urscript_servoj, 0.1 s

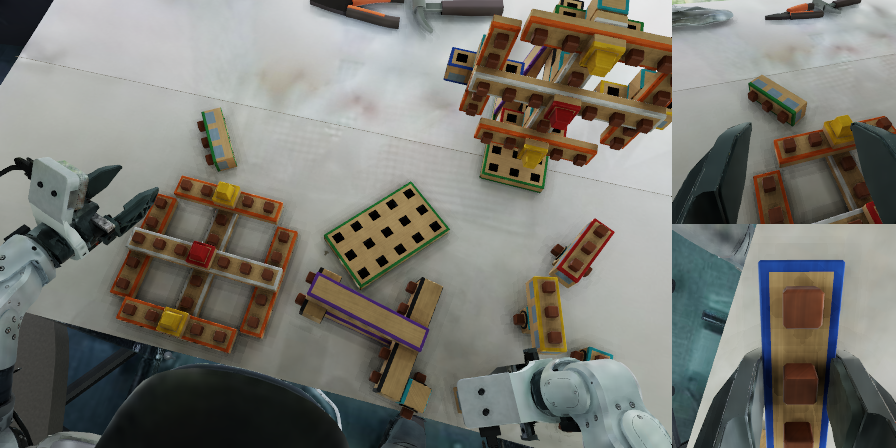R joints -4 -88 17 -26 4 2 64, 172 -218 40, -3 22 -98, 93 36 5, 31. L joints 6 52 36 -22 -49 42 -28, 300 276 144, 90 -30 -31, -31 -95 1, 56. Camera 90 -33 687, 37 9 -92, 24 -97 0
servoj([-0.0758, -1.5409, 0.3016, -0.4515, 0.0765, 0.0406, 1.1197]) # right
rq_move(158) # right
servoj([0.1124, 0.9003, 0.6267, -0.3893, -0.8610, 0.7303, -0.4865]) # left
rq_move(83) # left

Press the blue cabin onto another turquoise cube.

servoj([0.3946, -1.6926, -0.0932, -0.4824, 0.2319, -0.0026, 0.8583]) # right
rq_move(255) # right
